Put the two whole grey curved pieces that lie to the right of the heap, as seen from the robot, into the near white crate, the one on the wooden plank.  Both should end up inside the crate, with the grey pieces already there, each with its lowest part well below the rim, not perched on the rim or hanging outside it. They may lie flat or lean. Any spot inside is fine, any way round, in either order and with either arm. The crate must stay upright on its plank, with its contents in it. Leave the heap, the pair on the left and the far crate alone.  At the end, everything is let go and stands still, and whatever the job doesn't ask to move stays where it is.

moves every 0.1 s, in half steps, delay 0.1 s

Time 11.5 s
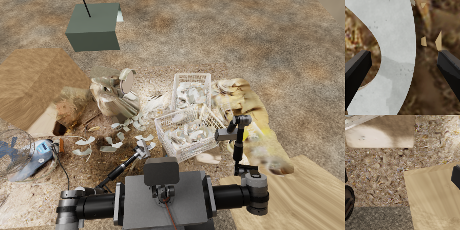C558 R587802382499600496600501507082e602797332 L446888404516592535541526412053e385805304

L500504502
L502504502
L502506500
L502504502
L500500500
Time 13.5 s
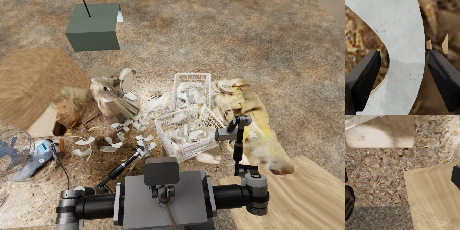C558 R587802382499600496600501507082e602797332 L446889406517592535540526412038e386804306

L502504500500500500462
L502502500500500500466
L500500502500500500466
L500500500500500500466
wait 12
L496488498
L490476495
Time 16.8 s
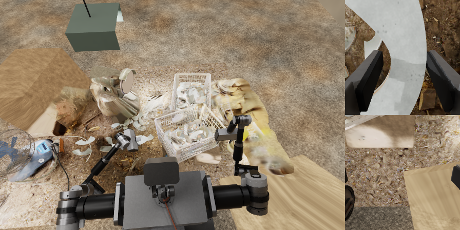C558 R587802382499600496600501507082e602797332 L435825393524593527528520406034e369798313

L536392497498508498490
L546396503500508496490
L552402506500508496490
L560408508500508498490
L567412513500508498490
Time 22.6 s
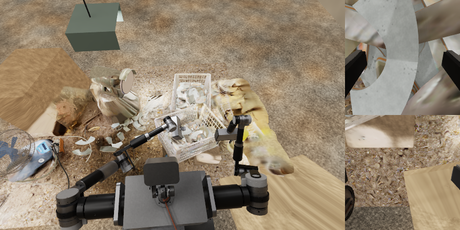C558 R587802382499600496600501507082e602797332 L517822410536592514508512401061e418768348

L468448504
L455436507
L441428510
L431426511502498500500
L425428515
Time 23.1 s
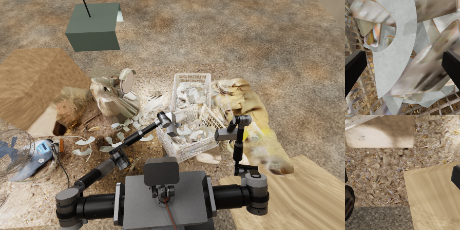C558 R587802382499600496600501507082e602797332 L506807410536592514508512401061e411767351

L423432514502496500500
L419434516
L417436516
L414436520502498500500
L414436522504496500500e433470517
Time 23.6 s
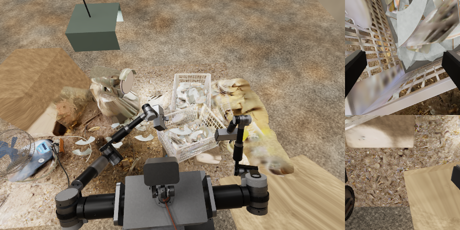C558 R587802382499600496600501507082e602797332 L485790413535592515510512401061e397763355

L414440520e433468517
L412442522
L414440522502496500500
L414440524
L412440524
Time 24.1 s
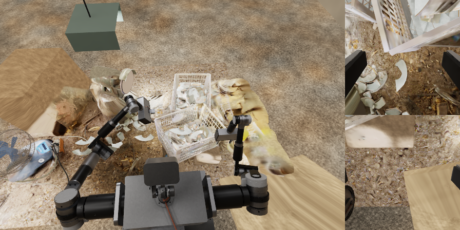C558 R587802382499600496600501507082e602797332 L463774418535592518513514402061e382756358

L412440526502496500500
L430452523
L447464516
L473480508
L492494503
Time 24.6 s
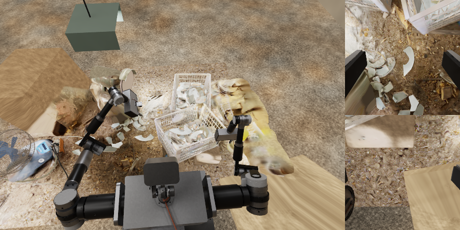C558 R587802382499600496600501507082e602797332 L445762423535592519514515402061e372750359

hold
hold
L504512506e500506498
L508550523498498496500e503522490
L515600539497498492500e505546480
L514654549495498492500e508564471
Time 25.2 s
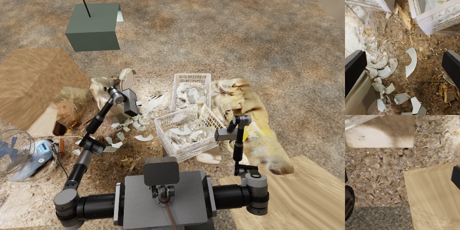C558 R587802382499600496600501507082e602797332 L446771429537591520516515402061e372754357

L508698551495496492500e509576461
L499736540494494494500e512586451
L484764521e514588443
L472774494498498504500e513586437
L462770469499500508500e513580435
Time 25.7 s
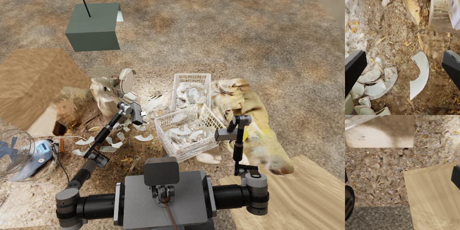C558 R587802382499600496600501507082e602797332 L445825439541589520519513403061e374772347

L460748447501504510500e511570437
L461710437501504510500e508558442
L466658439499504508500e507542454
L479594458500504506500e506524472
L491536481e503510488
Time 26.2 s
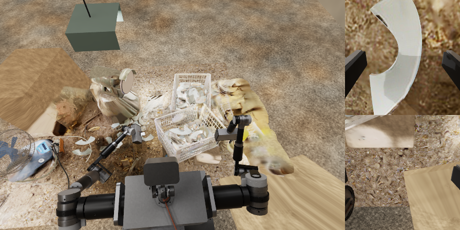C558 R587802382499600496600501507082e602797332 L435881426534592519515515402061e377787333

L500506496
hold
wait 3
L502500502
L502502502
L504504502
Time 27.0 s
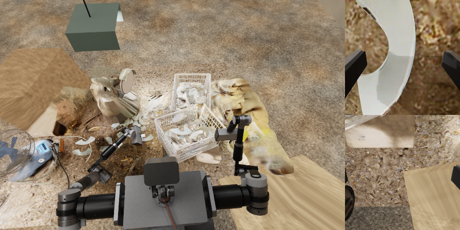C558 R587802382499600496600501507082e602797332 L435882426533592519514515402061e377788332

L502504504
L504502504
L502502502
L502502502
L502504502498500498500
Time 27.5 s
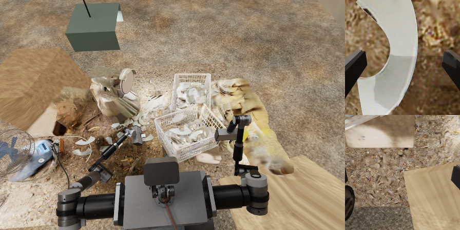C558 R587802382499600496600501507082e602797332 L436883426533592520514516402061e379788332

L504504502
L502502504
L504502504
L504502504
L502502502
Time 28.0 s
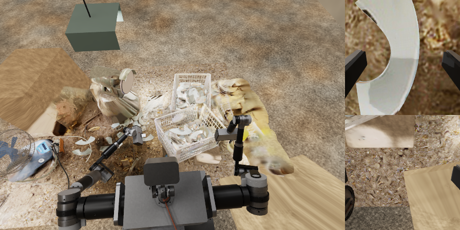C558 R587802382499600496600501507082e602797332 L437884427534592519514515402061e380787334

L502502502
L502504502
L502504502
L502504502
L502504502
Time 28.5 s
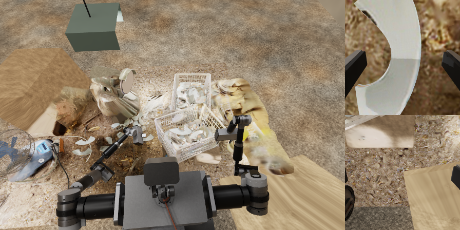C558 R587802382499600496600501507082e602797332 L437885427534592519514515402061e381787334

L502504500
L502504500
L502504502
L502504502
L502504502
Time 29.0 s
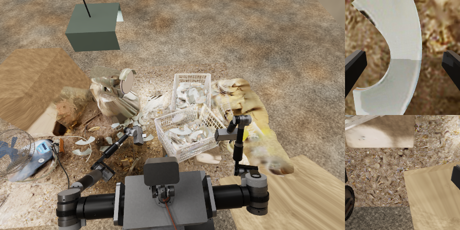C558 R587802382499600496600501507082e602797332 L438886428534592519514515402061e382787335

L502504500
L502504502
L502504502
L502504502
hold
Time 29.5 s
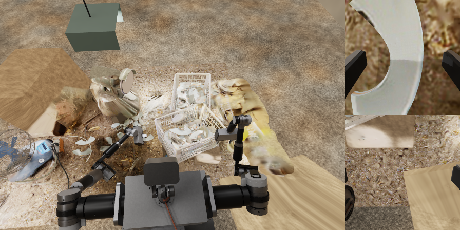C558 R587802382499600496600501507082e602797332 L438887428534592519514515402061e383786335

L500502500
L502502500
L502504502
L502504502
L502504502
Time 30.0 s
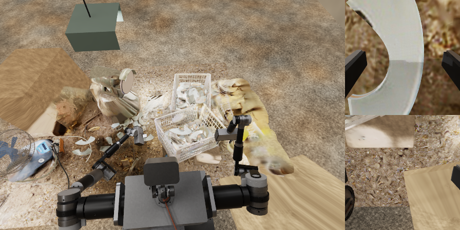C558 R587802382499600496600501507082e602797332 L438888428534592519514515402061e384786336

hold
L500502500
L502502502
L502504502
hold
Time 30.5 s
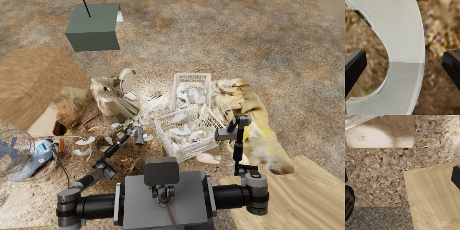C558 R587802382499600496600501507082e602797332 L439889428534592519514515402061e385786336

hold
hold
hold
L500500500500498500460
L500500500500498500460
L500502498500500500463
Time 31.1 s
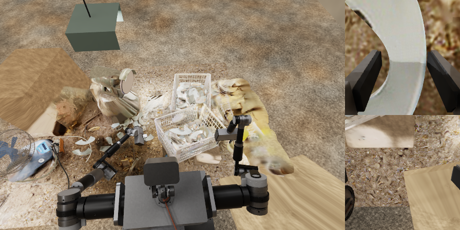C558 R587802382499600496600501507082e602797332 L439889428534592519515515402035e385785336

L500500500500500500467
L500500500500500500467
L500500500500500500467
hold
L502502500
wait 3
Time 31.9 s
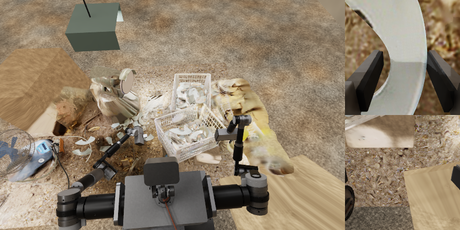C558 R587802382499600496600501507082e602797332 L439889429534592519515515402033e385786336

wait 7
L496488498
L494476494
L495466490
L487460489
L481440483
L478420478500502500490
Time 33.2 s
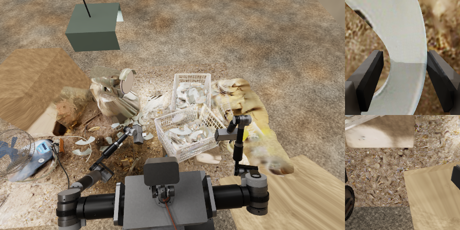C558 R587802382499600496600501507082e602797332 L438879427535592519515515402033e378787333

L478410474502506498490
L478406472502506498490
L480404472500504500490
L484402473500504498490
L490400473502506498490
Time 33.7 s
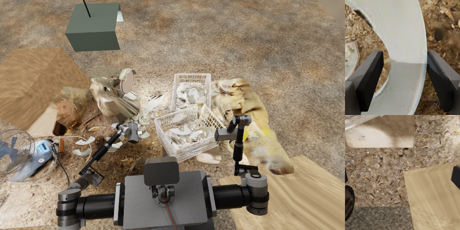C558 R587802382499600496600501507082e602797332 L433855419536591518511515402033e364788328

L492400473502506500490
L498400474500506498490
L502400472
L510398475502504498490
L516398475502506498490
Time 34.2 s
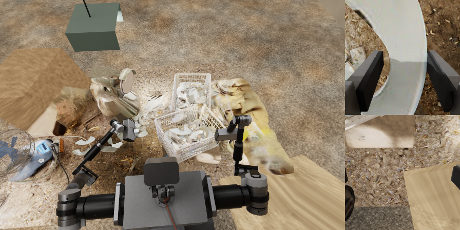C558 R587802382499600496600501507082e602797332 L433829410538591516506514401033e357784328

L526398476502506498490
L534396476502506498490
L542402477500506498490
L548406479500506498490
L555410482502506498490
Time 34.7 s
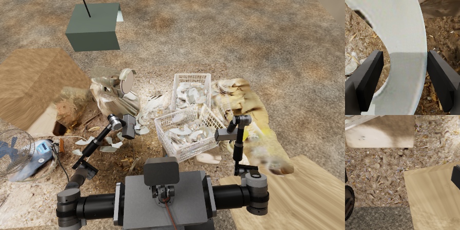C558 R587802382499600496600501507082e602797332 L440804404540591514502514401033e358778336

L563412485502506498490
L571418487502506498490
L575422489502506498490
L579426490500508498490
L581428492500506498490
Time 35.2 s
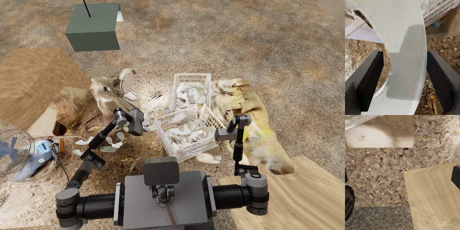C558 R587802382499600496600501507082e602797332 L458782400542590512497515401033e371769348

L587430496502506498490
L592432497502508498490
L574446497
L556460500
L528480500
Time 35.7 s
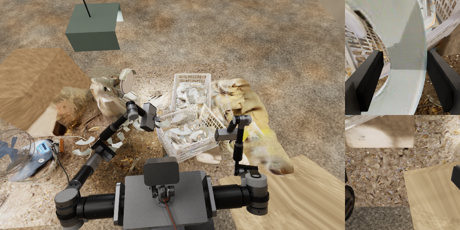C558 R587802382499600496600501507082e602797332 L478767398544589510492515402033e387759358

L508494499e500488506
hold
hold
hold
hold
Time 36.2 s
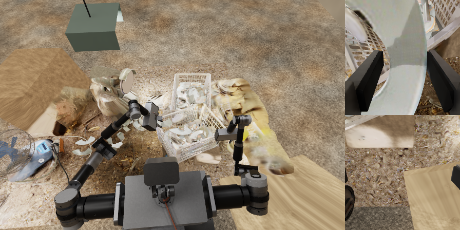C558 R587802382499600496600501507082e602797332 L481765398544589510492515402033e390757359

L514510505498502500490e506500500
L547540514496500498490e524506498
L585580522494498498490e545516493
L614612526492500497490e565518489
L627640523494500498490e575522484
L623654517e580522480
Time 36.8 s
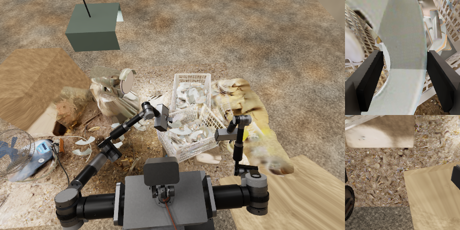C558 R587802382499600496600501507082e602797332 L500783405546588507493512401033e399759358

L610654510502502504490e580516478
L590636505506502506490e572510479
L566606499506502504490e555508482
L538564497e533506488
L514524499e512502495
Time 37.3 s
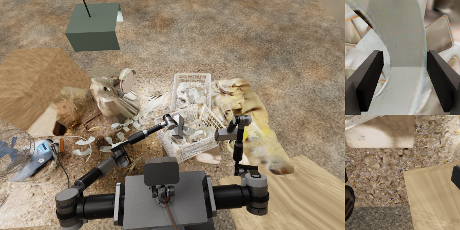C558 R587802382499600496600501507082e602797332 L524817407544589509492514401033e416763353

L502506498
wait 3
L500502500
L500504500
L500504500
L500506500e515522481
L500506500e518524479
L504506494
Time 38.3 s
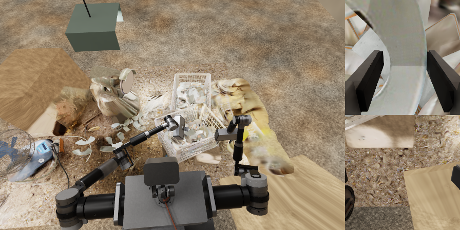C558 R587802382499600496600501507082e602797332 L524820408544589510491516402033e419765351

L500504500
L500504500
L500506500
L500506500e507510490
L500506500e509512489
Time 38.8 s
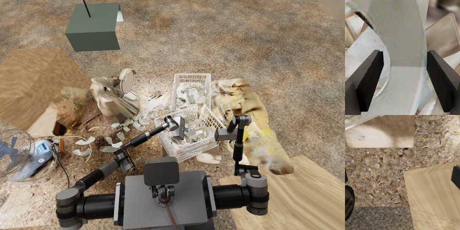C558 R587802382499600496600501507082e602797332 L525820408544589510491516402033e420766349

L502506498
L500506498
L500506500
L500500500
L500500500
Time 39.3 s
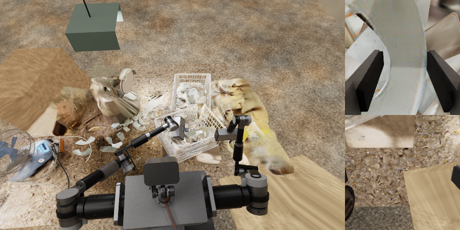C558 R587802382499600496600501507082e602797332 L525821408544589510491516402033e421767348

hold
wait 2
L500500500500500500529
L500500500500500500529
L500500500500500500519
hold
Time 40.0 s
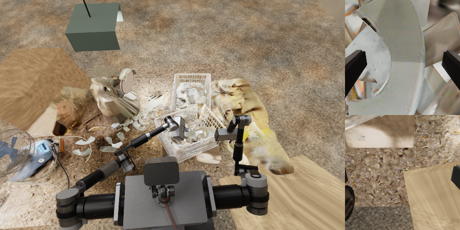C558 R587802382499600496600501507082e602797332 L525822408544589510491515402061e421767348

hold
hold
L496482500
L490464497
L486442497500500500520
L482426499502500500520
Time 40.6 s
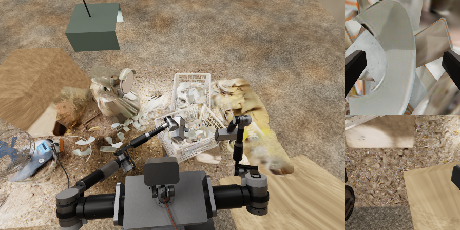C558 R587802382499600496600501507082e602797332 L524817406544589509491514401069e420767349

L480412501502500498505
L478406498
L476402498
L476400498
L482418499e480454531
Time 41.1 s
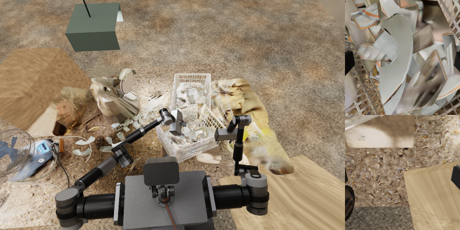C558 R587802382499600496600501507082e602797332 L518794405544589509491515401081e416761353

L486438501e480456529
L490470503
L498490502
hold
hold
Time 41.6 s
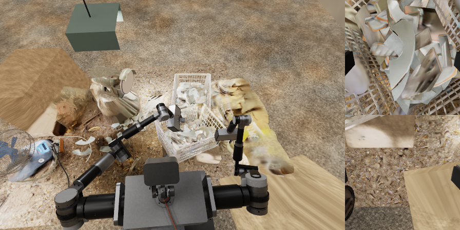C558 R587802382499600496600501507082e602797332 L516782405545589510491516402081e413754358

hold
hold
hold
hold
hold
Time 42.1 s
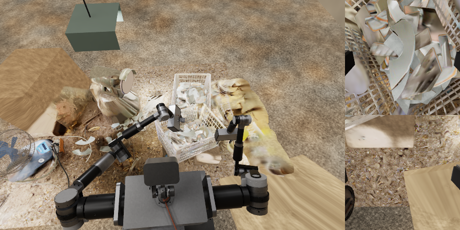C558 R587802382499600496600501507082e602797332 L516782405545589510491516402081e413754358

hold
hold
hold
hold
hold
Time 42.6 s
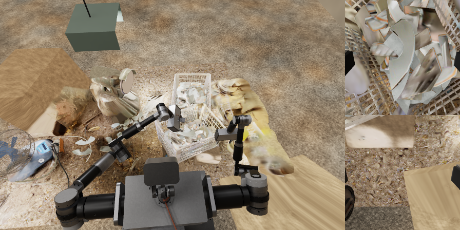C558 R587802382499600496600501507082e602797332 L516782405545589510491516402081e413754358

hold
hold
hold
hold
hold
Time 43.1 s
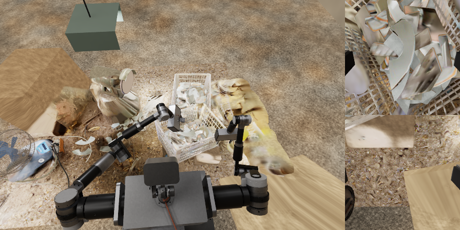C558 R587802382499600496600501507082e602797332 L516782405545589510491516402081e413754358

done
